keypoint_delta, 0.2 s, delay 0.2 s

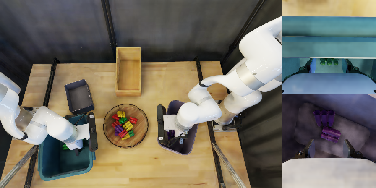R 175 925 229, 1 100 1, -1 -1 100, 59. L -320 949 180, -1 100 0, 20 0 -98, 59. Camera 991, -1 90 43, 100 1 0

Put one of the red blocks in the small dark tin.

R500398499498499496498500505 L502404501495499494508499505
